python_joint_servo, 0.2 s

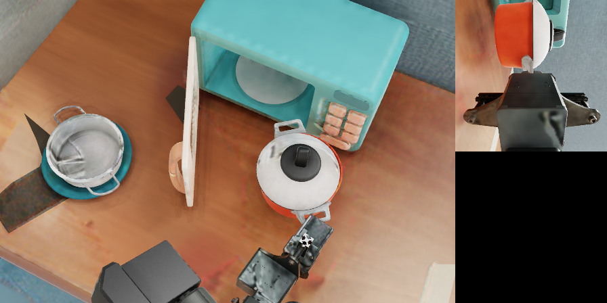R joints -20 25 60 -14 -86 -87, 320 -76 73, 99 -11 -3, 2 -3 100, 3. Camera 82 -108 768, 36 20 -91, 49 -87 0
arm.servo_j([-0.346, 0.440, 1.051, -0.241, -1.493, -1.521])
arm.gripper.move(0.003)

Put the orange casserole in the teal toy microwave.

arm.servo_j([-0.227, 0.454, 0.979, -0.313, -1.436, -1.517])
arm.gripper.move(0.000)
